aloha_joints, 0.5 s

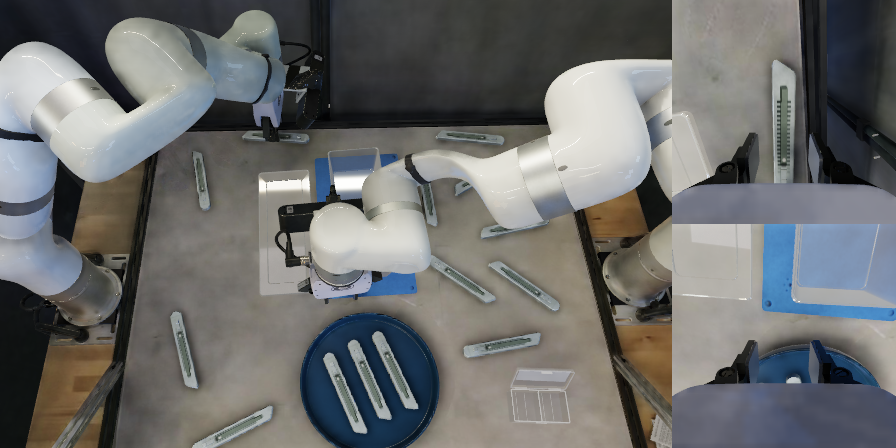R joints 10 29 -6 85 0 55 90, -42 50 103, 3 0 -100, 11 -99 0, 45. L joints 12 27 35 63 -26 40 72, 369 185 41, 0 0 -100, 99 -11 0, 46. Camera -323 60 978, 43 -1 -90, -3 -100 -1
[0.213, 0.479, 0.609, 1.093, -0.454, 0.695, 1.252, 0.51, 0.177, 0.512, -0.104, 1.486, -0.004, 0.956, 1.573, 0.50]

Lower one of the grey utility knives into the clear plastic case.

[0.213, 0.479, 0.609, 1.093, -0.454, 0.695, 1.252, 0.50, 0.120, 0.232, -0.093, 1.022, -0.033, 0.777, 1.191, 0.49]
